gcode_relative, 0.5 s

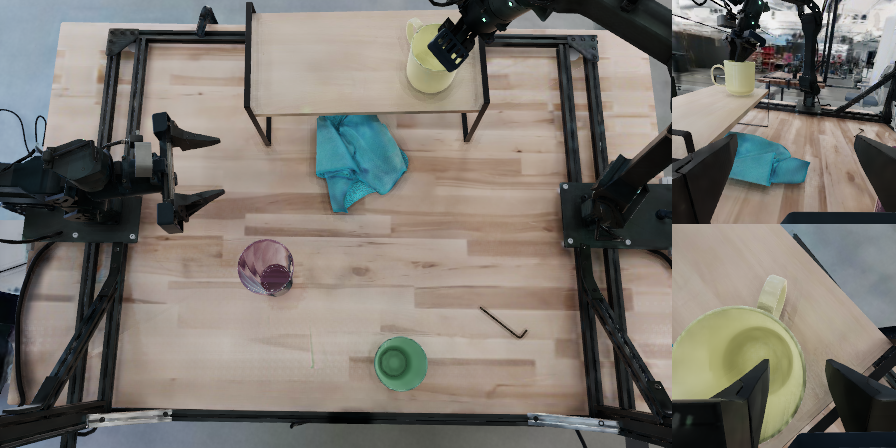R 243 -159 229, 24 31 -92, 77 -64 -2, 38. L 23 217 204, 15 -99 0, -99 -15 6, 80. Camera -263 23 1019, 23 0 -97, 1 -100 0

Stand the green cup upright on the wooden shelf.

T1 G91 G1 X-46.4 Y-57.1 Z74.4 A0.0 B0.0 C0.0 S39.6
